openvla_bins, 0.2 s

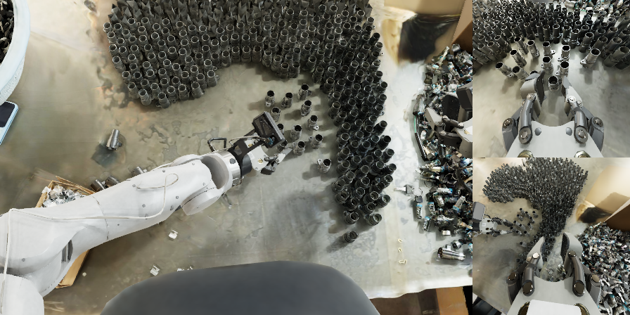R 363 -88 754, -40 -58 71, 89 -43 14, 32. L 102 -29 945, 77 -34 55, 51 83 -20, 29. Camera 935, 0 -31 -95

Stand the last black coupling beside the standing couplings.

128 128 128 128 128 128 66 124 128 117 128 128 128 65
